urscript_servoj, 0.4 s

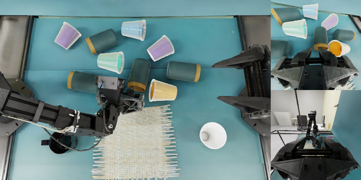R joints 0 -55 68 -2 -16 1, -2 -178 302, 0 100 5, 100 0 2, 64. L joints -14 27 21 -113 -59 34, 67 28 37, 75 -28 -59, -17 -96 23, 25. Camera -129 4 677, 28 0 -96, 0 -100 0
servoj([-0.0004, -0.9615, 1.1913, -0.0405, -0.2789, 0.0213]) # right
rq_move(0) # right
servoj([-0.2364, 0.4679, 0.3653, -1.9665, -1.0378, 0.5892]) # left
rq_move(156) # left

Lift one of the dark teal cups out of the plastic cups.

servoj([-0.2376, 0.4824, 0.3663, -1.9647, -1.0350, 0.5734]) # left
rq_move(157) # left
